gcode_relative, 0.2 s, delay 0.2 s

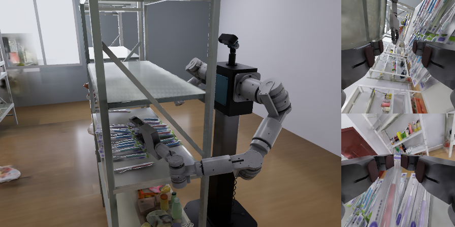R 772 -345 165, 86 43 -26, 25 -81 -52, 20. L 631 61 173, 16 -99 -3, -22 0 -98, 99. Camera 892 1350 733, -32 -88 -34, -94 34 0

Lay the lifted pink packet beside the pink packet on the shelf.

T1 G91 G1 X-5.8 Y54.4 Z0.0 A7.6 B4.1 C1.4 S20.4
